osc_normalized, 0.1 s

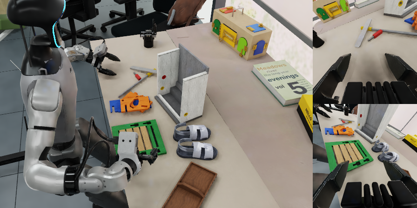R 237 -197 80, 50 79 -37, 87 -44 23, 80. L 208 329 29, 89 -21 -40, -31 -93 -19, 80. Camera 159 -756 767, 16 73 -67, 98 -21 0

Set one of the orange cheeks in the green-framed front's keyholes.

[0.012, 0.029, 0.030, 0.030, 0.096, 0.010, 0.00, 0.000, -0.006, 0.076, 0.011, -0.002, -0.011, -1.00]
